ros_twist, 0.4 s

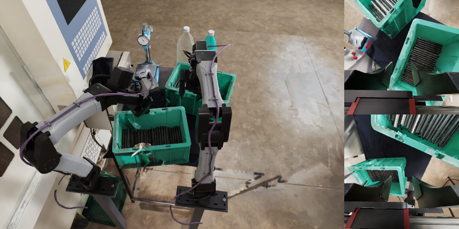R 349 -137 220, 30 23 -93, 12 -97 -20, 63. L 285 43 212, 52 -56 -65, -81 -56 -17, 56. Camera -326 -149 956, 61 8 -79, 13 -99 0

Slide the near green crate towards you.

right_twist: {linear: {x: -0.083, y: 0.000, z: 0.001}, angular: {x: 0.13, y: 0.21, z: 0.17}}
right_gripper: {position: 0.068}
left_twist: {linear: {x: 0.021, y: 0.000, z: -0.002}, angular: {x: -0.02, y: -0.13, z: -0.35}}
left_gripper: {position: 0.056}
